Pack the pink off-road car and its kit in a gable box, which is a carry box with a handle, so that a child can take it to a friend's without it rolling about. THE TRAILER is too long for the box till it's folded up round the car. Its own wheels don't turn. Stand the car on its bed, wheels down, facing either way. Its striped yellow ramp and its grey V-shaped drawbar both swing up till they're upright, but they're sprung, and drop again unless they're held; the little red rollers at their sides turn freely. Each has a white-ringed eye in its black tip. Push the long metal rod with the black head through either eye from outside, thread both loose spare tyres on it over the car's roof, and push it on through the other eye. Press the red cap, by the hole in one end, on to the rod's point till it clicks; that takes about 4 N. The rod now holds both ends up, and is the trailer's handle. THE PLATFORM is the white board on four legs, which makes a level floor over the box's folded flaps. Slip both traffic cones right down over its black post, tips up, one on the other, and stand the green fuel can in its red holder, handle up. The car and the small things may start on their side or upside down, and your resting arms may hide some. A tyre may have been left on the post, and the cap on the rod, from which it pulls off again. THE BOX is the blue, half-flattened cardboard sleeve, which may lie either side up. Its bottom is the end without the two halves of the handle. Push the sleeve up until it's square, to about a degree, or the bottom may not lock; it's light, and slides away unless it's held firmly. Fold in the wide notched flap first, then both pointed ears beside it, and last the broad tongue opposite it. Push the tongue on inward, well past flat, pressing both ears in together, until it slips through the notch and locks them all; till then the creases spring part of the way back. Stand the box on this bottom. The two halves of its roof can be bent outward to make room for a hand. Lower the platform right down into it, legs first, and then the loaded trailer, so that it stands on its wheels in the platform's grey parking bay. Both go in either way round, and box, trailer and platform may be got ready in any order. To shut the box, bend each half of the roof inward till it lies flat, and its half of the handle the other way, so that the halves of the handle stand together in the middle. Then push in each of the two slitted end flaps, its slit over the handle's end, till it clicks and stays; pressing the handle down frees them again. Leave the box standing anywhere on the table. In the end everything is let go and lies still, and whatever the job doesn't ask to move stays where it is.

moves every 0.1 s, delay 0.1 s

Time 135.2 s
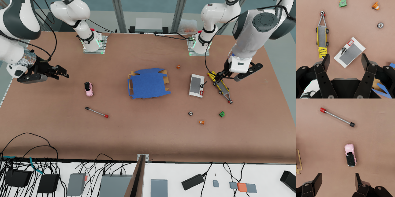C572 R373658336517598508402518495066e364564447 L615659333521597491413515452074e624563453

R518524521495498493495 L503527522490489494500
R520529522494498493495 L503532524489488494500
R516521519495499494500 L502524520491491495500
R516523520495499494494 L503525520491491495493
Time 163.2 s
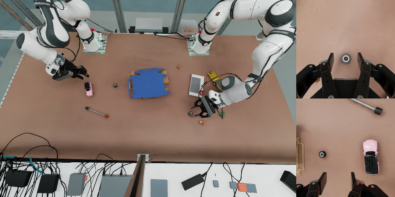C572 R387688352534594498407533487050e364563455 L586716292446582482467500595057e675613397

L500514503501501497500
L499512503501501497500
L499510503501501496500
L499510504501501496500
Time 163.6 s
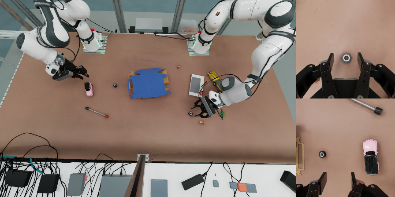C572 R387688352534594498407533487050e364563455 L587717292446582482468500595057e675614397

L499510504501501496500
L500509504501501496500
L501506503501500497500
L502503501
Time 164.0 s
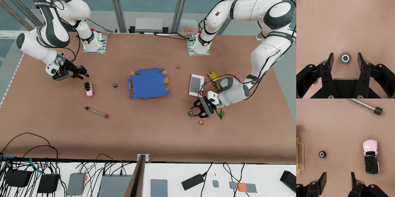C572 R387688352534594498407533487050e364563455 L586719293447583483470500595057e674615396

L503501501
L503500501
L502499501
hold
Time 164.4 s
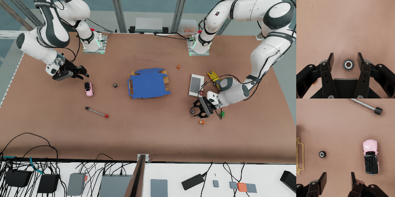C572 R387688352534594498407533487050e364563455 L586720293448584483469500595057e674615396

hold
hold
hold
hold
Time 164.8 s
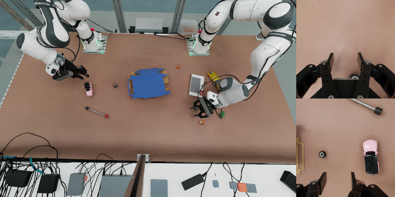C572 R387688352534594498407533487050e364563455 L586720293448584483468500595057e674615396

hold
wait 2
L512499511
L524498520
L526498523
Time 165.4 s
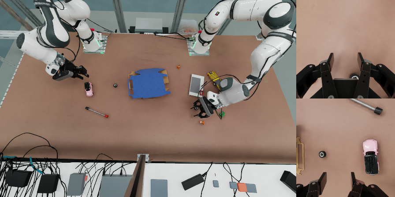C572 R387688352534594498407533487050e364563455 L587720293448584483468500595057e674614397

L532498531
L533497536
L526496533499503501500
L514506524498503501500
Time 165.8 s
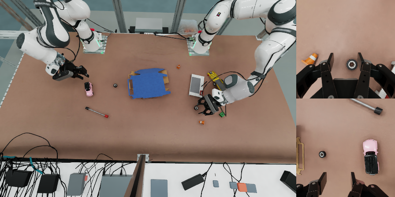C572 R387688352534594498407533487050e364563455 L598721299449585483466499594057e679612402

L502516515498503501500
L492524508498503501500
L488529503497503502500
L487528499497503502500
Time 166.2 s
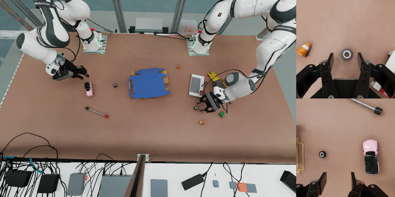C572 R387688352534594498407533487050e364563455 L602725304450585484466498594057e682612405

L487525497497503503500
L489517496497502503494
L491511493496502503494
L493506492496502503494
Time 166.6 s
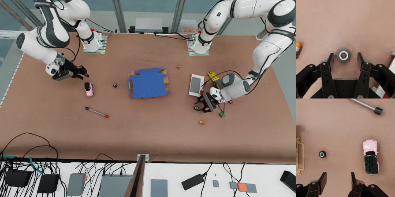C572 R387688352534594498407533487050e364563455 L600731305451586485467498594054e680613403

L493504492496502503500
L493504492497502503500
L493504493497502503500
L493504494497502503500
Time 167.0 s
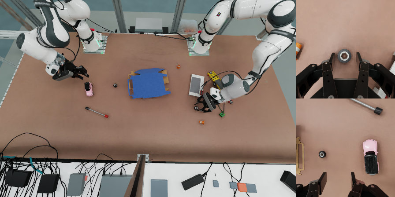C572 R387688352534594498407533487050e364563455 L600731305451585484467499595051e681614402

L494504496498501503500
L496503498
hold
L501499500500500500493
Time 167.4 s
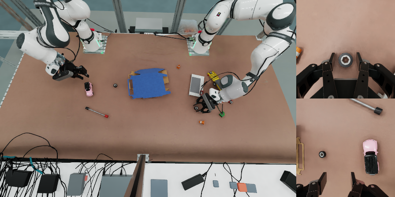C572 R387688352534594498407533487050e364563455 L598732303448584483469500595051e681617401

L502498500500500499493
L502497501500500499493
L501498501
L501498502
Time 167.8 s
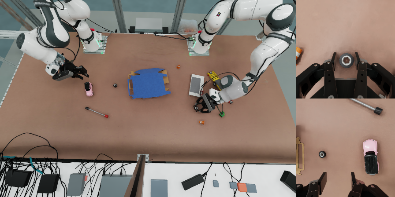C572 R387688352534594498407533487050e364563455 L598733303448583483468500595044e681618401

L501498502
L501498502
L501498502
L501498502
L501498502
L501498502500500499460
L500498502501500499460
L500499503501500500460
L500500503501500500468
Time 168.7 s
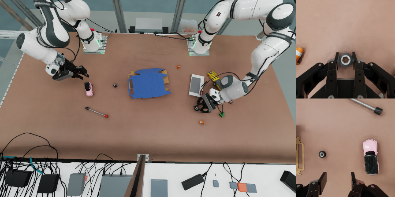C572 R387688352534594498407533487050e364563455 L598732302448584482469501595032e681617401

L500501504501500500468
L500501504501500500468
L500501503
L501500502
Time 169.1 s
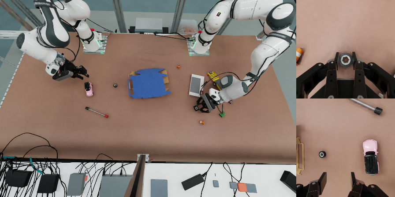C572 R387688352534594498407533487050e364563455 L598732303448584483469500595032e681617401

hold
hold
L500487500
L499475501
L486456504501498501490
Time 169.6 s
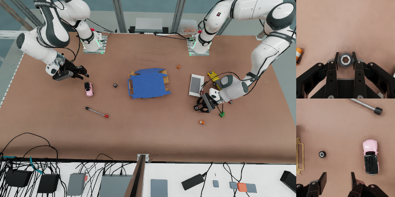C572 R387688352534594498407533487050e364563455 L598731303449584483470501595032e681615402

L474442508501497501490
L465435511501496500490
L460434514501496499490
L457438515502496499490
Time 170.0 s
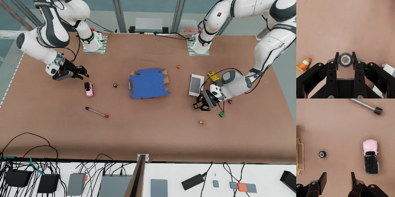C572 R387688352534594498407533487050e364563455 L590715304447583482468501595032e679608405

L456442515502496499490
L459453512501496499490
L461464509500496499490
L462471506500496500490
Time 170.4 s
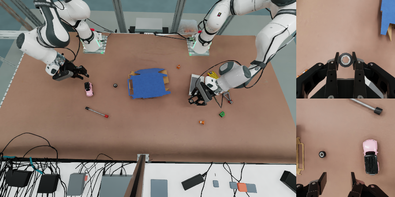C572 R387688352534594498407533487050e364563455 L575699309449584482467500594032e671596408

L472480501500496501490
L468482499499496502490
L464484498499495502490
L457483499499495503490
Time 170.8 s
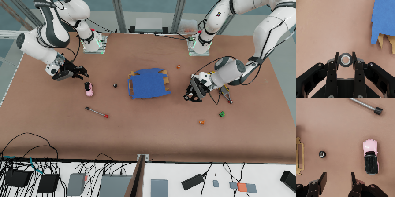C572 R387688352534594498407533487050e364563455 L566695313451585483466499594032e665591408

L464485497498496502490
L462487497498496502490
L462490496498495501490
L457492496498495502490
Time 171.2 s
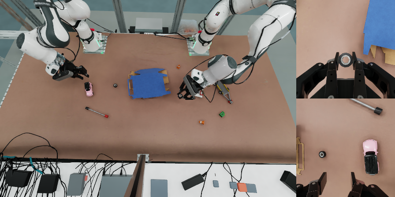C572 R387688352534594498407533487050e364563455 L554692316450585482464499593032e658588406

L466493494498496502490
L463492493498496501490
L461491492498495501490
L456490492498495502490
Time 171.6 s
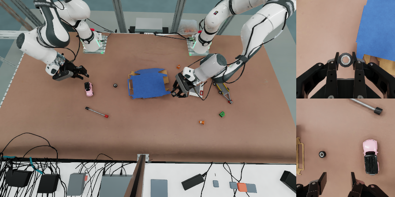C572 R387688352534594498407533487050e364563455 L543693320451585482463498593032e650586404

L463489490497495502490
L460489490497496502490
L459489490498496502490
L454490492498495502490
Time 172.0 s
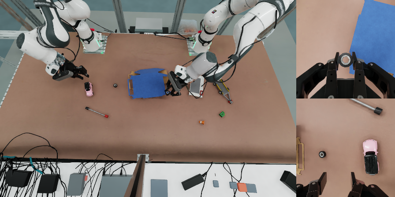C572 R387688352534594498407533487050e364563455 L532693322451585481462499592032e642585403

L461490491498496502490
L459491492498496502490
L457491493498496502490
L453492494499496502490
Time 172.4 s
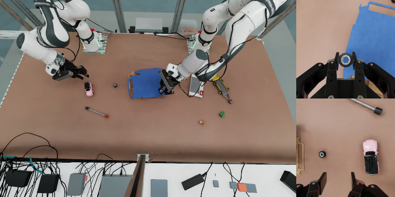C572 R387688352534594498407533487050e364563455 L522693324452585480460500592032e634585402

L461493493499496502490
L458493494499497502490
L457494494499496502490
L452495496499496502490
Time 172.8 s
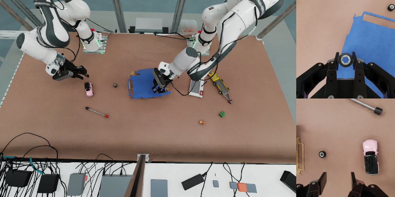C572 R387688352534594498407533487050e364563455 L509692327452585478458500591032e624585401

L461497495499497502490
L458497496499497501490
L457499496499497501490
L453500496499497501490
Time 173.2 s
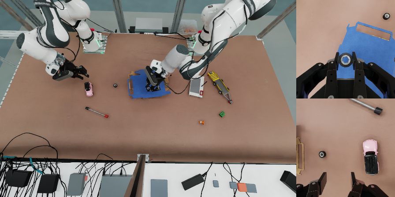C572 R387688352534594498407533487050e364563455 L498690329452585477456499590032e616586401

L461502495
L458505496
L456508496
L450511497500498500490
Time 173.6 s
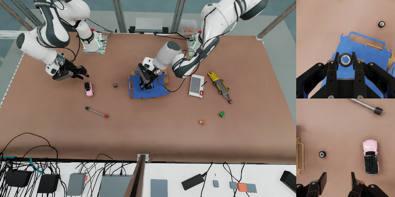C572 R387688352534594498407533487050e364563455 L487688332452584476455500589032e608587403

L457513495
L454518496
L453522495500498501490
L449525496
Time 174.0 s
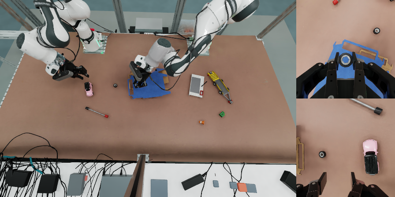C572 R387688352534594498407533487050e364563455 L476688334452584475454500589032e601589403

L457525495
L457529496500498500490
L456534495
L454538495
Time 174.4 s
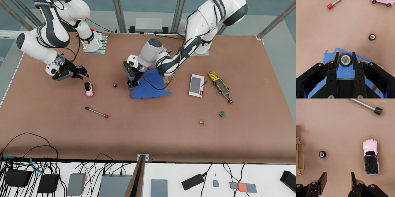C572 R387688352534594498407533487050e364563455 L465691337452584475452499588032e593594402

L461535494499498500490
L461540494
L463545494499498499490
L461550494499497499490
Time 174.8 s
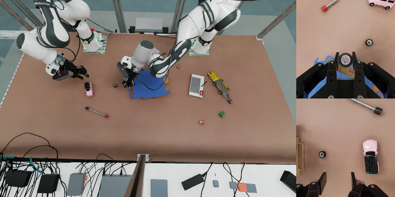C572 R387688352534594498407533487050e364563455 L456696339452584474451499587032e585601402

L467544494
L467547494
L467550495
L467552494498498499490
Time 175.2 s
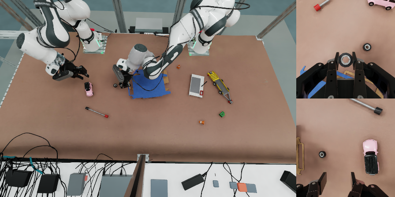C572 R387688352534594498407533487050e364563455 L447704340453584474450498586032e578610402

L471548494498498499490
L476548494498498499490
L482546493498498499490
L487543491497498499490
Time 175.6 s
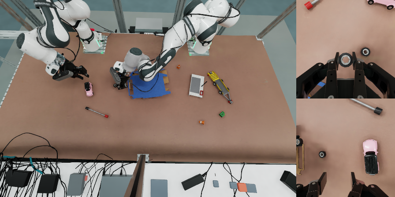C572 R387688352534594498407533487050e364563455 L441713342453584474449498586032e572619403

L490540491497499499490
L492537492497499499490
L492534493
L493532494
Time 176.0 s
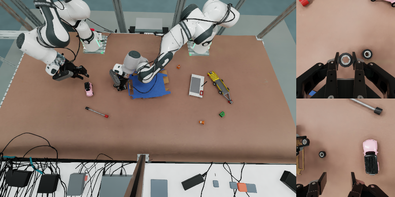C572 R387688352534594498407533487050e364563455 L439719341453584474448498586032e569625403

L493531494
L493531495
L494532495
L495529495
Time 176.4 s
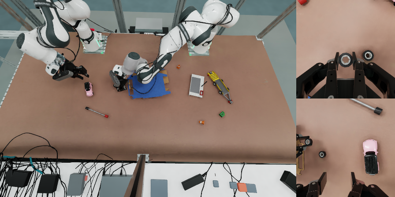C572 R387688352534594498407533487050e364563455 L438722341453584474448498585032e568628403

L496527495
L497524495
L497523495
L497522495
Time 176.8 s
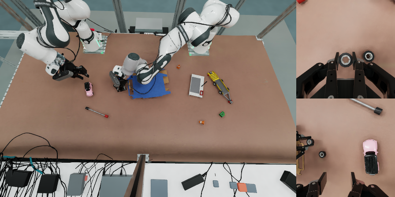C572 R387688352534594498407533487050e364563455 L437723341453584474448498585032e568630403

L497520496
L497516497
L498508496
L499501496
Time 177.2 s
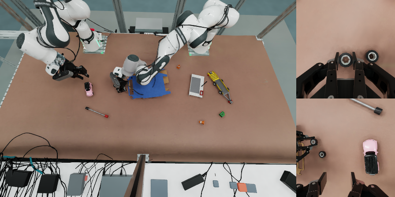C572 R387688352534594498407533487050e364563455 L437729341454584472448500586032e566634404

L500496496
L501495498
L501496500
L502498502
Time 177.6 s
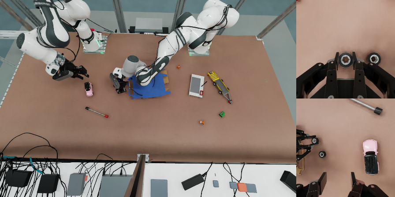C572 R387688352534594498407533487050e364563455 L436729339454584471448500585032e566636404

L502499503
L502499503
L502499503
L502499503
L502499503
L502499503
L502500503
L502500502
L502500501
L502500500
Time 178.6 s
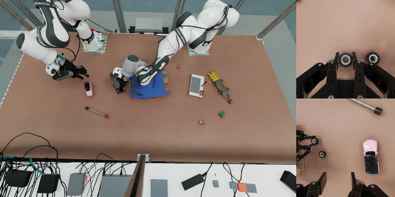C572 R387688352534594498407533487050e364563455 L436729340454584471448500585032e566635404

L502500499
L502501498
L502501498
L501501498
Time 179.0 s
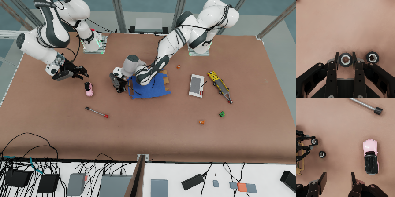C572 R387688352534594498407533487050e364563455 L436728340454584472448500585032e566635404

hold
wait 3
L499504501
L499508501
L498512501
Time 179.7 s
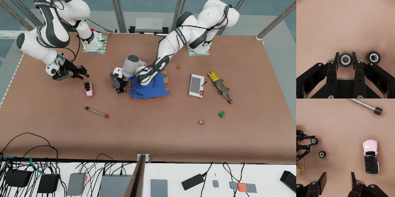C572 R387688352534594498407533487050e364563455 L437729340454584472448500585032e566635404

L498515501
L497513500
L495510500
L495507500
